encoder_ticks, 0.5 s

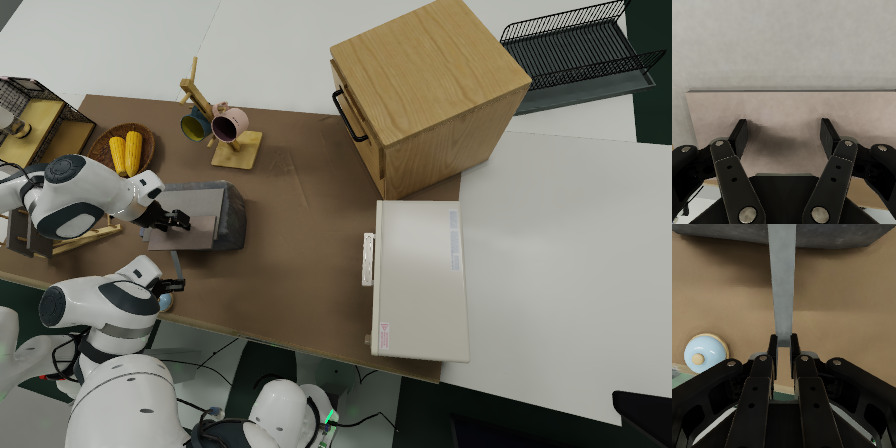R joints 82 -19 -26 -145 -27 135 65, 278 -4 114, 26 5 -96, 21 -98 0, 14. L joints -72 0 31 -119 -1 119 -49, 428 49 137, 0 -1 -100, 19 -98 1, 71. Camera 255 -583 921, 30 20 -93, 20 -97 -15
2986,1834,1757,400,1742,3588,2783,14,1225,2053,2401,693,2036,3404,1492,71

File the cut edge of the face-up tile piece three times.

2990,1993,1823,487,1616,3673,2980,0,1225,2060,2402,696,2037,3406,1494,70
